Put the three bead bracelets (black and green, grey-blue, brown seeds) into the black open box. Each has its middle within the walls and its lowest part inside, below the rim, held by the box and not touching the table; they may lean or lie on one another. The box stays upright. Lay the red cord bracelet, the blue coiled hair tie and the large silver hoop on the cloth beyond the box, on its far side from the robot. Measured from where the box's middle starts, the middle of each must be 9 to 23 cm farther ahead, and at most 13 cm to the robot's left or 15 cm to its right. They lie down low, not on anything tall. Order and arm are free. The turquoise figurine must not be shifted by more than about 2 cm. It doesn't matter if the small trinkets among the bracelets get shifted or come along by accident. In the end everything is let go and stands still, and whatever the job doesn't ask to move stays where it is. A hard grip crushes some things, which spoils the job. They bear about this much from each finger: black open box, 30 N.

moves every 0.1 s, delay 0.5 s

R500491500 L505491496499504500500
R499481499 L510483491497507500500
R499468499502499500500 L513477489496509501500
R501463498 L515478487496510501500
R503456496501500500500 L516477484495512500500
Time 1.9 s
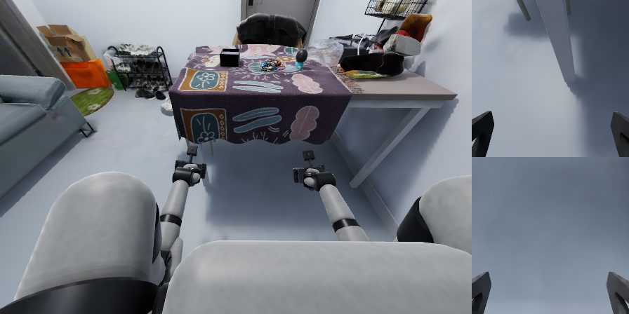C546 R585658381515568572598480498089e571602265 L446654386489566575598520497089e452601268

R503450496e503501496 L516475484495512501500
R501445497502499500500e502500499 L516471485495512501500
R499444497 L519470484495513501500
R498445497502499501500 L518465486495514502500
R500442499503499501500 L519463486495515502500
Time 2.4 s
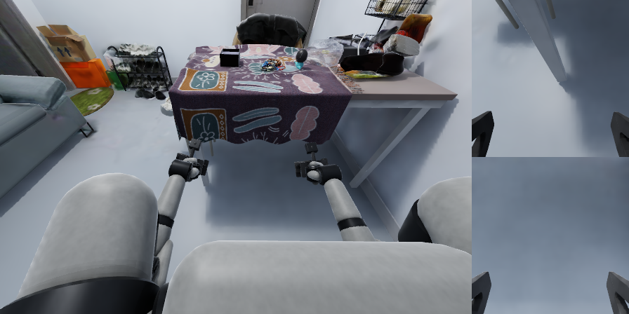C546 R584645380514567573598481499089e573602263 L452641383499568573596521482089e446600266

R500440500503498501500 L520461485495515502500
R499441499 L520461485495515502500
R499440499502499500500 L520461484495516501500
R499439499503499500500 L520459484495516502500
R498440499503498501500 L520459484495516502500
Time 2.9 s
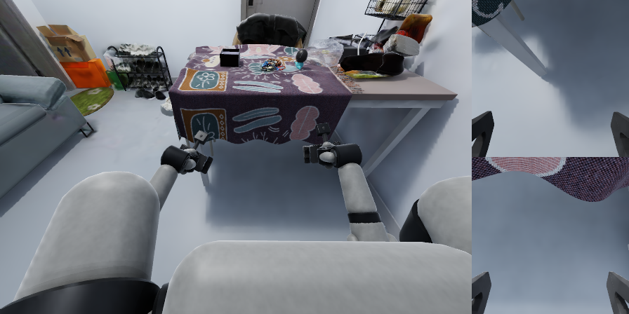C546 R585618378514565574598481498089e576601264 L462626374513575565588521458089e433593265

R499441498502498501500 L521458485495516502500
R503439498503500499500 L519458485495515503500e481441516
R506439498505498498500e520460508 L520457484495515502500e484431513
R505459498500501498500 L508468494498508502500
R502459499502499499500 L506467496498508502500
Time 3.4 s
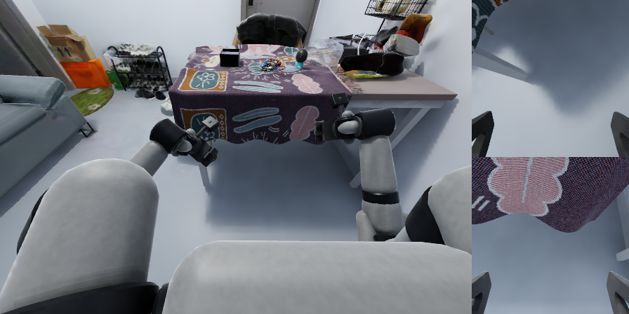C546 R584590377511564576599483499089e580594273 L473606365528581552572519433089e422577271

R498471497498501500500 L506481494497506501500
R500461497501499500500 L510468494499508501500
R499471497500500500500 L504476498499505501500e497451502
R501482497498503499500 L502484500e498457501
R501471498500501500500 L503476498499504502500
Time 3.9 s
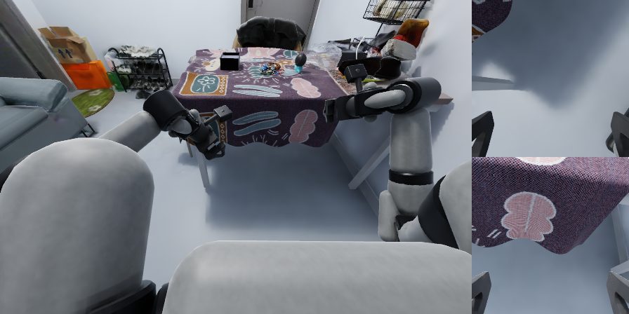C546 R582572378508559580599483503089e587586279 L480596356536585538554514417089e414559275

R497474497498500501500 L506478496499505501500
R501457498502499500500 L511467495499508501500
R500468498500501500500 L506476497499505501500
R501458498502500499500 L510470495498508501500e502452506
R499469498499501499500 L505479498498505501500e502457505
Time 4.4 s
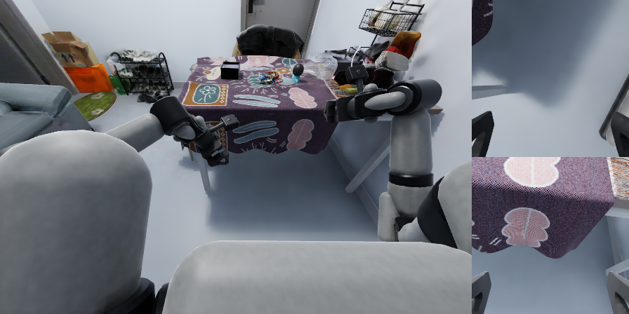C546 R585576376508559580599483503089e590589278 L487604351538587530544511411089e416556274

R499460498502499500500 L510468496499508501500
R501469497499501500500 L506476499499505501500
R501462497501499500500 L511472495498507501500
R500472498499501499500 L507480497499505500500
R501464497 L511472496499507500500
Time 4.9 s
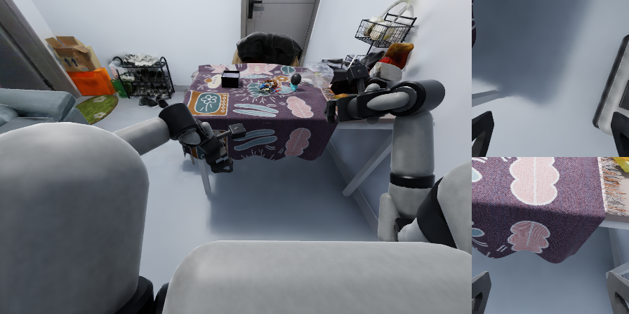C547 R585572374506558581599485503089e591587276 L493605345540589521532508406089e417550274

R500461498502499500500 L511469494497509501500e506458508
R498471497500501500500 L511476495498507500500e505462507
R500473497 L509471500500506501500
R498476498 L510472495498507501500
R498476498 L515468492497510500500
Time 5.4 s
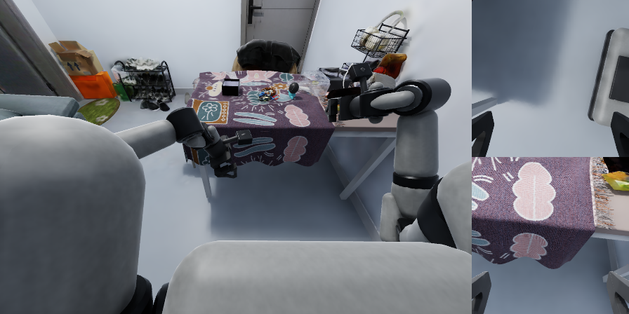C546 R588570377507557582599485502089e592587280 L499608347541590513520505402089e420547283

R499485498 L508478499499505501500
R499493499 L502489502
L499497502
L498500502
L499501502
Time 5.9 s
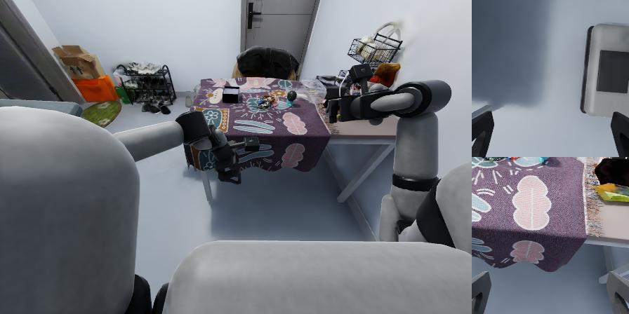C546 R587572370507557582599485502089e592591273 L504612336541591502506500400089e422548278

L499501501
hold
hold
hold
B505499500
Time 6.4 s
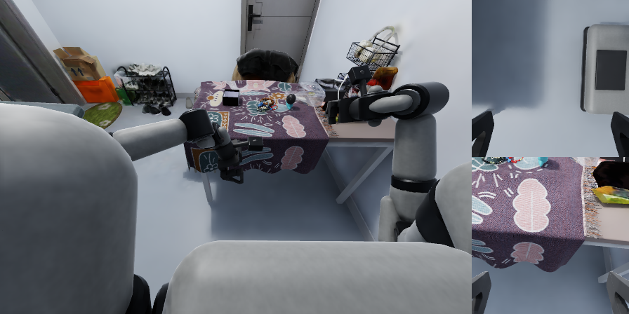C546 R587573374507557582599485502089e591590277 L505611340541591501503500400089e422547283

B509498500
B514496500
B517495500
B519495500
B519494500
B519495500
B519494500
